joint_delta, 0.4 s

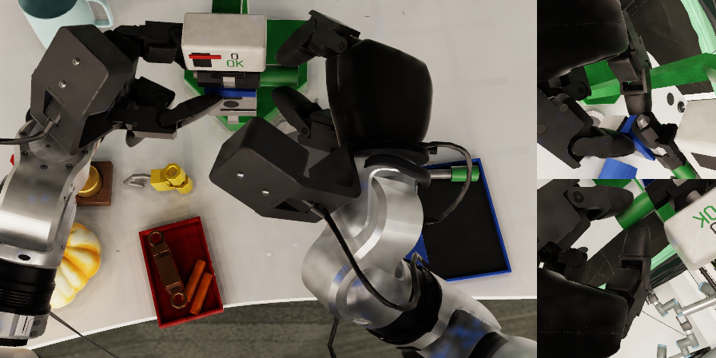R joints -33 5 40 -23 -95 74 32, 328 -10 285, 60 44 -67, 80 -25 55, 16, tips 4 72 129, 2 96 125, -44 44 62. L joints -38 42 -23 4 -38 32 -10, 344 52 257, -19 -92 -34, -98 19 1, 17, tips 17 -70 128, 17 -90 131, -33 -36 59. Camera 65 55 777, 34 -6 -94, -18 -98 0

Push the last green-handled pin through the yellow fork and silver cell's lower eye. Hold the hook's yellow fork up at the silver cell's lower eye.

R517471490461504491518512t500497501i500501500m500500500 L494501498501501503497528t498508502i498492502
